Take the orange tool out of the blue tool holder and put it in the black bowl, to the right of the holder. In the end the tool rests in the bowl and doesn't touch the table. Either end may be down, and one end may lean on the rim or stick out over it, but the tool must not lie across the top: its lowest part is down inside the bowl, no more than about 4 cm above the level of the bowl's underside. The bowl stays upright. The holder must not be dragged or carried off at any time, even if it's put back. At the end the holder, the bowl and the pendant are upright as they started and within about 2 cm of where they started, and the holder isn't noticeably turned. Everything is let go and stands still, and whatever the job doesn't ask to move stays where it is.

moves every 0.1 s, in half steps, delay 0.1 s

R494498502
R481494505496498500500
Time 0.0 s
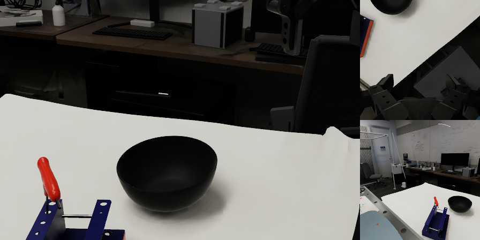C524 R541534373502600497591500540085

R457490512489498498500
R428486519481496496500
R399486526474494495500
R366490532467494493500
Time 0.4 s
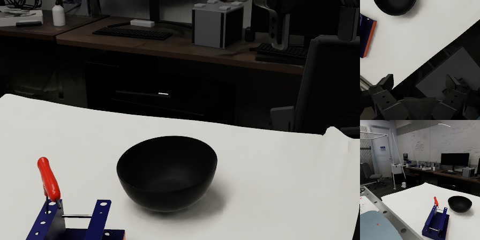C524 R537533375502600493591501541085

R338498536460494492500
R313512537456494491500
R291532535453494488500
R276554530452494486500
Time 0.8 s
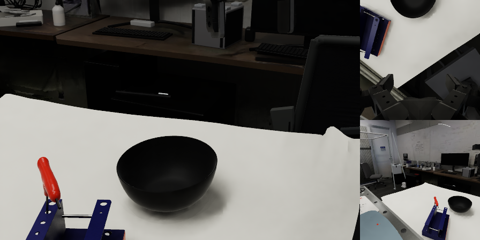C524 R516532380506597476590505544085

R269578522451494482500
R267602512451496482500
R275622498452496480500
R287638487454498479500
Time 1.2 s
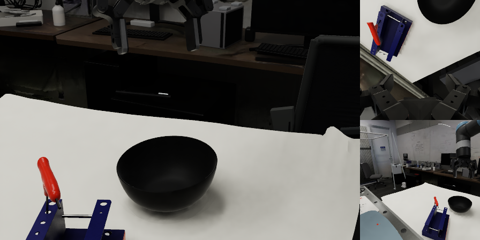C524 R488541383513590457589508544085

R307646477458500480500
R330648469462500480500
R359638466469500482500
R388620465475500484500
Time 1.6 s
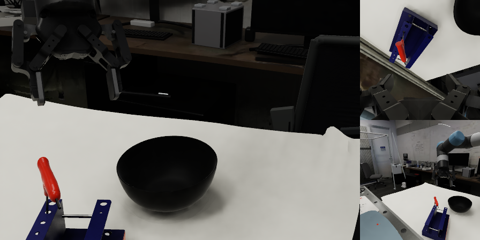C524 R465558381520580443590509543085

R421592472481500488500
R450562481488500492500
R472538487492500495500
R486520492
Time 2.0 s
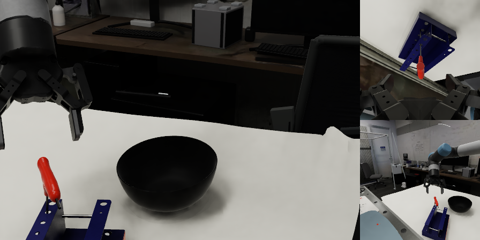C524 R456568378523575438590508543085

R495512493
R498508494
R500506496
R500504496
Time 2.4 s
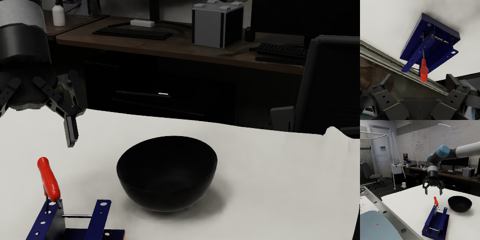C524 R455569377523574437590508542085

hold
hold
hold
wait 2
R509506495502498499465
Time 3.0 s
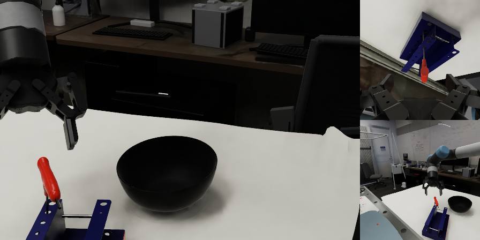C524 R455569377524574437590507543085

R517512487502496499465
R518514485503496501465
R523516481501496502490
R523518476501494502460
